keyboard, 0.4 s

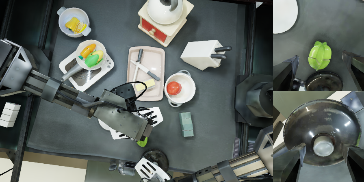R 71 677 -198, 1 100 1, -73 0 68, 44. L 2 599 -37, -2 100 1, 93 1 36, 58. Camera 709, 0 99 12, 100 0 0

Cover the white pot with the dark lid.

R> x15
